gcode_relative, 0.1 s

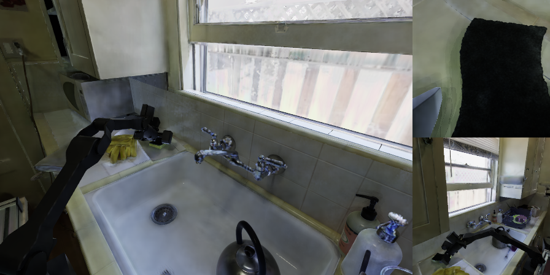R 546 404 31, 59 43 -68, 58 -81 -1, 81. Camera 131 -401 503, 61 65 -46, 73 -68 2

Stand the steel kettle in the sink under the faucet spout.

G91 G1 X-10.7 Y-8.6 Z13.7 A0.3 B0.1 C-0.4 S80.3
